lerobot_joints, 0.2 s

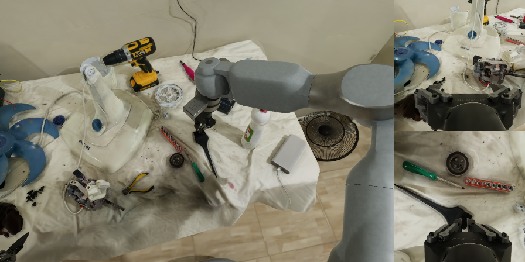R joints -137 -70 86 79 30 -10 -60, 550 -63 55, 8 12 -99, 80 59 13, 10. L joints 143 -52 -113 -120 -52 34 51, 299 475 165, 75 -28 -60, -36 -93 -1, 102. Camera 95 33 846, 50 -10 -86, -19 -98 0
{"right_j1.pos": -137.4, "right_j2.pos": -70.3, "right_j3.pos": 86.3, "right_j4.pos": 79.4, "right_j5.pos": 30.1, "right_j6.pos": -9.8, "right_j7.pos": -60.5, "right_grip.pos": 10, "left_j1.pos": 143.3, "left_j2.pos": -52.2, "left_j3.pos": -113.5, "left_j4.pos": -120.4, "left_j5.pos": -51.8, "left_j6.pos": 34.5, "left_j7.pos": 51.4, "left_grip.pos": 100}

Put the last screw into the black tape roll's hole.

{"right_j1.pos": -138.6, "right_j2.pos": -71.5, "right_j3.pos": 84.9, "right_j4.pos": 72.3, "right_j5.pos": 29.5, "right_j6.pos": -5.1, "right_j7.pos": -64.1, "right_grip.pos": 10, "left_j1.pos": 143.3, "left_j2.pos": -52.2, "left_j3.pos": -113.5, "left_j4.pos": -120.4, "left_j5.pos": -51.8, "left_j6.pos": 34.5, "left_j7.pos": 51.4, "left_grip.pos": 100}
